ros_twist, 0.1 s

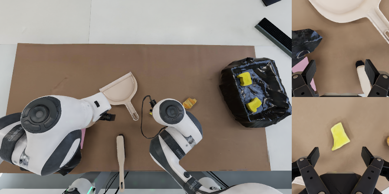R 482 -73 85, 0 -1 -100, -83 -56 0, 87. L 474 201 187, 0 1 -100, -19 -98 -1, 85. Camera 474 6 761, 14 -2 -99, 0 -100 2

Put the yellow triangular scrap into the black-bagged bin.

right_twist: {linear: {x: 0.004, y: 0.002, z: -0.079}, angular: {x: 0.00, y: 0.00, z: 0.00}}
right_gripper: {position: 0.087}
left_twist: {linear: {x: 0.000, y: 0.000, z: 0.000}, angular: {x: 0.00, y: 0.00, z: 0.00}}
left_gripper: {position: 0.085}
